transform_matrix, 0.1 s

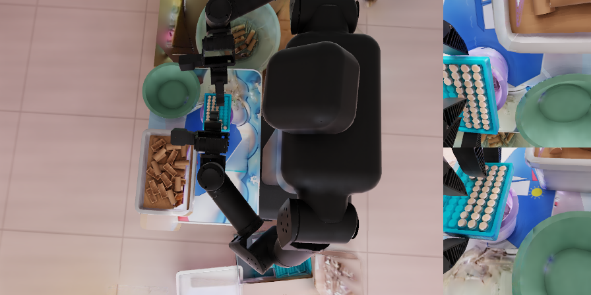R 235 -169 116, -5 48 -88, 11 -87 -48, 54. L 247 -78 114, -1 -48 -88, 0 -88 48, 55. Camera 208 222 1397, 1 -17 -99, -100 -6 0
right matrix: 0.992 0.110 -0.055 0.235 0.123 -0.871 0.477 -0.169 0.005 -0.480 -0.877 0.116; gripper: 0.054
left matrix: 1.000 0.002 -0.008 0.247 -0.002 -0.878 -0.479 -0.078 -0.008 0.478 -0.878 0.114; gripper: 0.055

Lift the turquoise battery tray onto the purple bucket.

right matrix: 0.991 0.112 -0.067 0.232 0.130 -0.852 0.506 -0.158 0.000 -0.511 -0.860 0.119; gripper: 0.052
left matrix: 1.000 -0.003 -0.016 0.243 -0.011 -0.866 -0.500 -0.086 -0.013 0.500 -0.866 0.117; gripper: 0.052
